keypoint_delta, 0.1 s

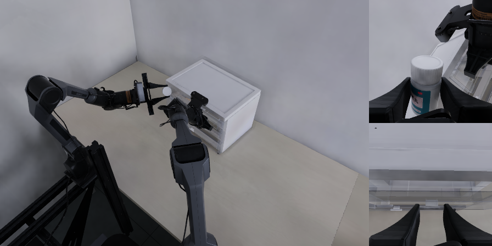R 77 773 751, 49 74 46, 70 -2 -72, 28. L -76 660 804, 97 -1 25, 17 77 -62, 36. Camera 951, 0 72 69, 100 0 0

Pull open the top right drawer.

R459501462512500488492500507 L500500500497484512504516487
